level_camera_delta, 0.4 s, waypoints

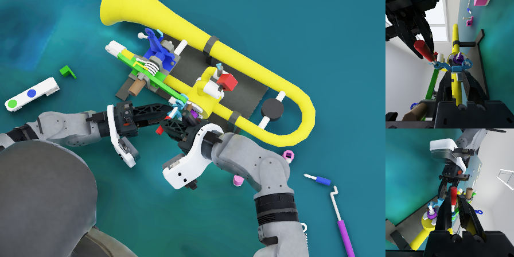R -46 824 320, -72 49 49, -42 -87 26, 10. L -47 870 364, 98 -3 20, 3 100 -3, 17. Camera 949, 0 93 36, 100 0 0

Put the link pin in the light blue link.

R504502503499499499490 L500500500500500500483
